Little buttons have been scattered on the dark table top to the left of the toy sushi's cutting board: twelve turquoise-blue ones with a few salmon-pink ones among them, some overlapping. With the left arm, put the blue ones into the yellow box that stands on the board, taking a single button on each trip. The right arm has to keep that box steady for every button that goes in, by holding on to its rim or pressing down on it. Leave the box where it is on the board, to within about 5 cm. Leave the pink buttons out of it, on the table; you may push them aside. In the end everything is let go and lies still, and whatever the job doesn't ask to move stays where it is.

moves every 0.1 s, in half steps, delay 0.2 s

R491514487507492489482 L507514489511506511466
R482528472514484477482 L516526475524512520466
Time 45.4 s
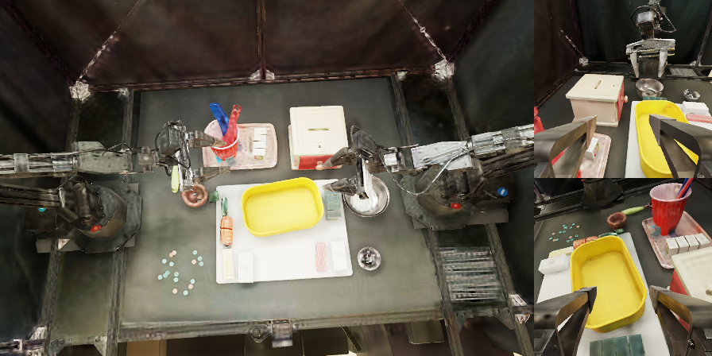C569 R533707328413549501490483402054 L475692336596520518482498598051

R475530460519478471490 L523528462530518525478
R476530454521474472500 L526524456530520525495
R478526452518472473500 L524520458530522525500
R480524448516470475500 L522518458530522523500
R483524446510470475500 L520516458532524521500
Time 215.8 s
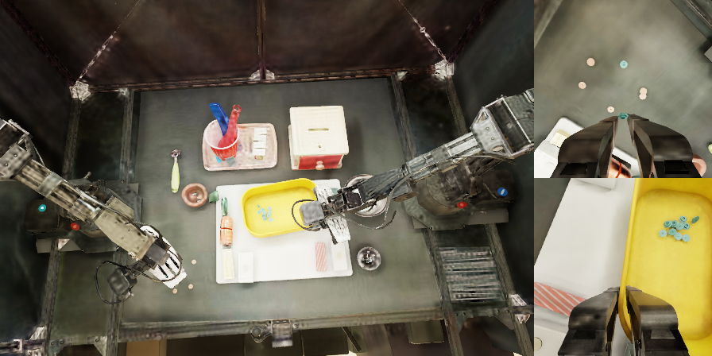C569 R524734302446583484532502405005 L444722282498600501566502425009

L562492529500506500492
L577490541500506498492
L556492531
L554496529
L564496532500504500492
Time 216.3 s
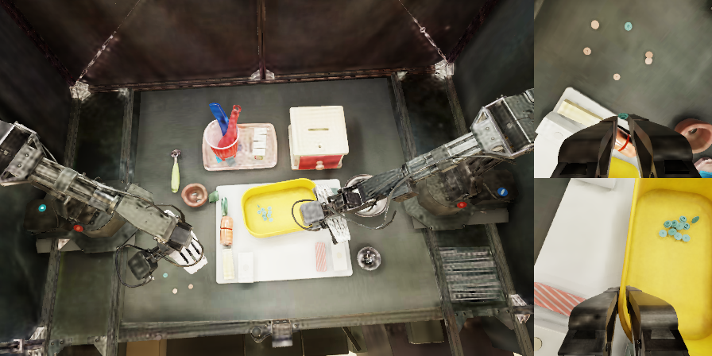C569 R524734302446583484532502405005 L455721289498600501563502423009

L575498543500504500492
L555496533
L556496529500504498492
L565496534500506498492
L577498543500504498492
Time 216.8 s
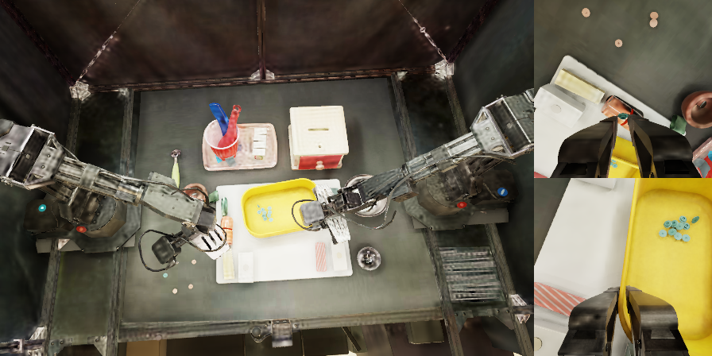C569 R524734302446583484532502405005 L467721295497600501560502420009

L555496533
L553496533500504498492
L565496534500506498492
L576496545500506498492
L555496535
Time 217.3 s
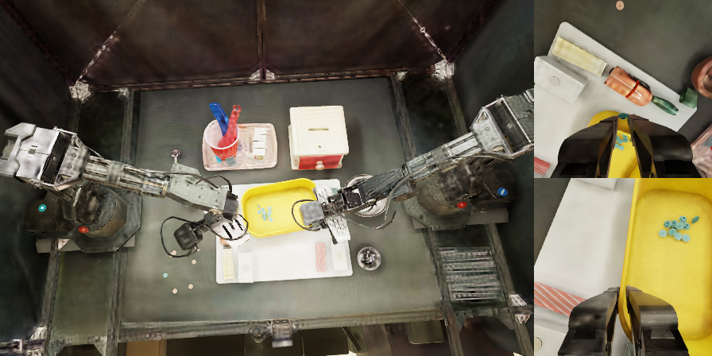C569 R524734302446583484532502405005 L480722303497600501557503418009

L549512532
L556526531500504498492
L557534533500506498492
L544522530
L529524519
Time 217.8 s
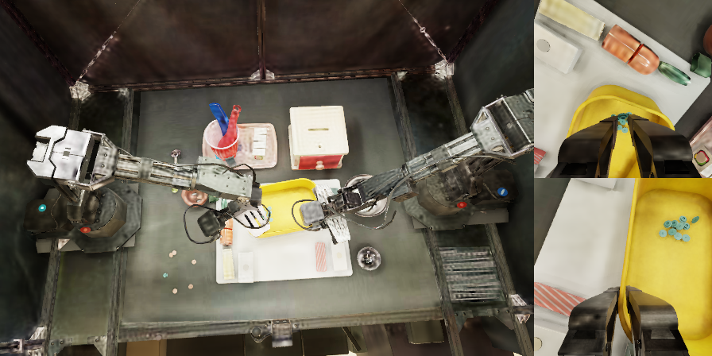C569 R524734302446583484532502405005 L490727310496600501554503416009

L519528510500504496492
L516530505
L511526507
L505522508
L505516506500502500492
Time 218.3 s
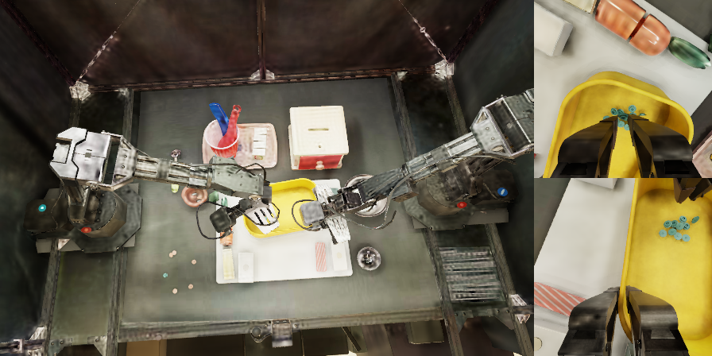C569 R524734302446583484532502405005 L493734311497600501553502415009

L503514506
L503514506
L506514505500502498492
L503514506
L502508504
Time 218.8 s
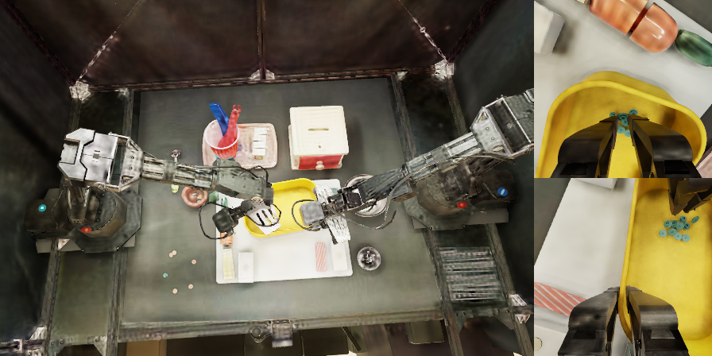C569 R524734302446583484532502405005 L494738312497600501552502415009

hold
L502498504
hold
L500498504
L502496504
L502496504
L502496504
L501496506
L502496502
L502496504
L504496504
L502496504
L502496504500502500514
L502498504500500500511
L502498504500500498508
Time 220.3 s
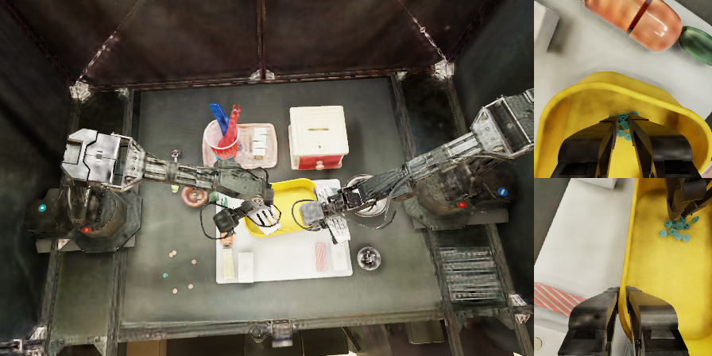C569 R524734302446583484532502405005 L494739312497600501552502414011

L504496504
L504494504
L502494504
L496456500500504500500
L492416497500506498500
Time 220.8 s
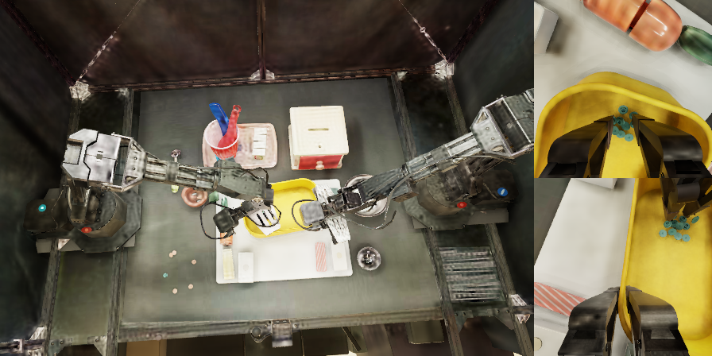C569 R524734302446583484532502405005 L494739312497600501552502414019

L470392479500508496500
L449390461499510492500
L434422448499510494500
L430458446500510496500
L428480450500508498500
